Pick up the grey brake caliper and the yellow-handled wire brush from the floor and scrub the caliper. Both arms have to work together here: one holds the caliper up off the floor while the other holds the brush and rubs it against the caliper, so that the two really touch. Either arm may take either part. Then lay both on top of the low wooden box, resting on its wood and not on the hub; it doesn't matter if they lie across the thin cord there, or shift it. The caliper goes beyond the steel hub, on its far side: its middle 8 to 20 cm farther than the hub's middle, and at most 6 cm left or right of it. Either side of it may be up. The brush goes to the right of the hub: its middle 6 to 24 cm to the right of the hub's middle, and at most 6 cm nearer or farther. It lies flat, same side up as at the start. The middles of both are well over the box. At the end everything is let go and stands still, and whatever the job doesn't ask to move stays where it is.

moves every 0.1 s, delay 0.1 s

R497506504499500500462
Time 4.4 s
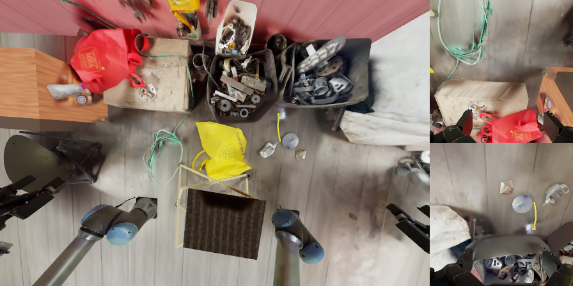C595 R634587200501587549400499505087 L370585215504587549400502505087

R494512508499499500462
R488525517497498500464
R484533523496498500480
R477546532494497500500
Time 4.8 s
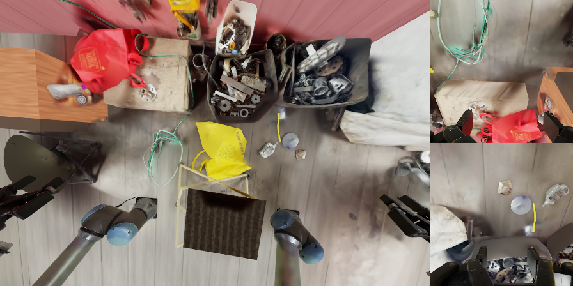C595 R630594205501589546400499503050 L370585215504587549400502505087

R473553537494497499500
R472556539494496499500
R473554537494497499500
R473555537493496500500
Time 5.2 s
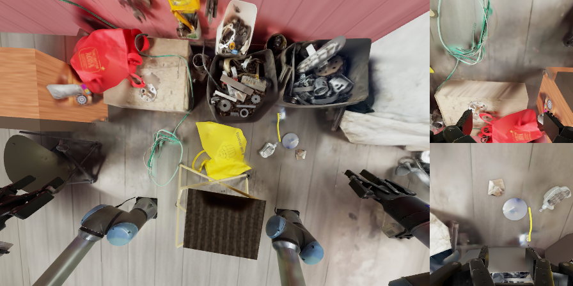C595 R621613218500592539400500499050 L370585215504587549400502505087

R471557539493496500500
R471559540493496500500
R471558540493497499500
R472556538493497499500
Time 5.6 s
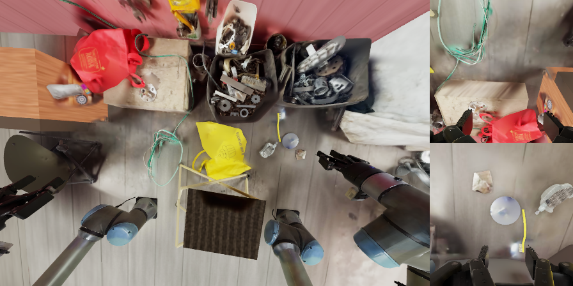C595 R610635232498595530400500495050 L370585215504587549400502505087

R473553538494496499500
R473554538494496500500
R472556540494496500500
R475550536494497500500
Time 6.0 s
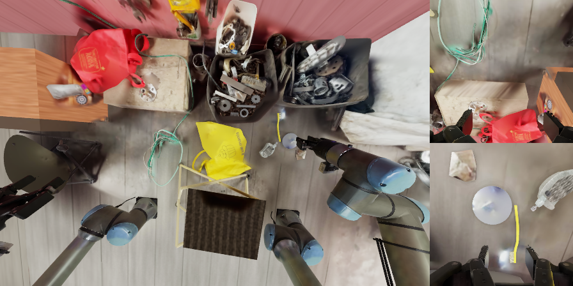C595 R600655246497597523401500490050 L370585215504587549400502505087

R478544531495497499500
R485530522497498499500
R488522516498499499500
R495509508
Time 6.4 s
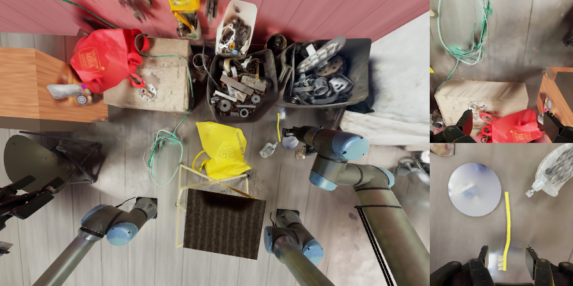C595 R594667255498598518401500487050 L370585215504587549400502505087

R498504504
hold
hold
R500504498500500500475
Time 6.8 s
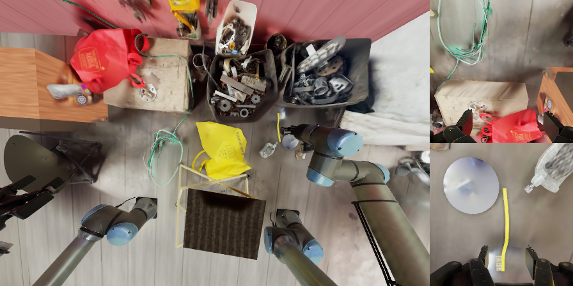C595 R593669256498598517401500487050 L370585215504587549400502505087

R500508495500500500475
R500519489500500500476
R501526485500500501493
R501533483
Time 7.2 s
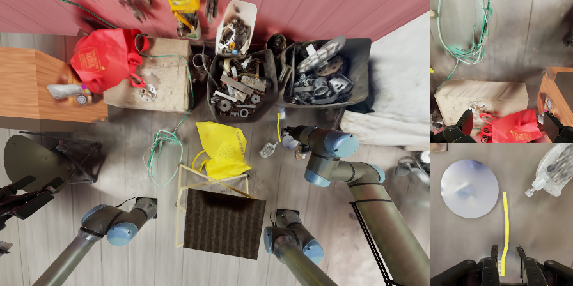C595 R593674253498598517401500487025 L370585215504587549400502505087

R500533483
R500530488
R500525492
R500519497
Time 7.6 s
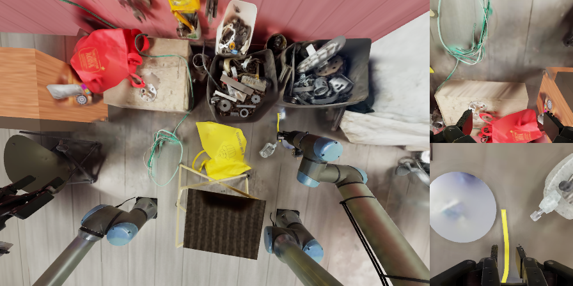C595 R593685248497598517401500487025 L370585215504587549400502505087

R499515498
R499510499
R500507500
R500504500500500500475
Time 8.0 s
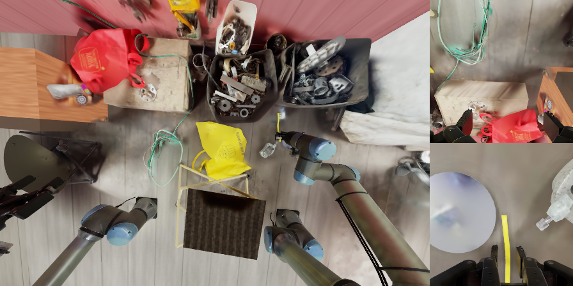C595 R593689248497598517401500487025 L370585215504587549400502505087

R500502500500500500475
R499500499500500500476
R499500499499500500492
R499500499499500500492
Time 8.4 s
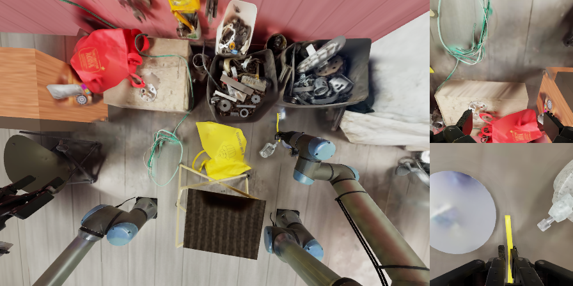C595 R593689248497598517401500487008 L370585215504587549400502505087

R500500499499500500492
hold
hold
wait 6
R499495500 L509501501500503500460
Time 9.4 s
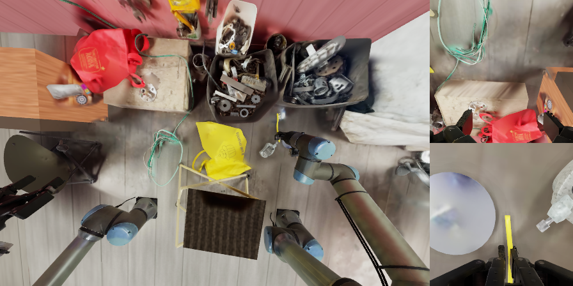C595 R593689248497599517401499487008 L370585215504587549400502505087

R499490499 L517503502500506500460
R498476498 L540507504500514501460
R497466498501499500492 L556510505500520501469
R491453493501494500492 L573513506500526501484
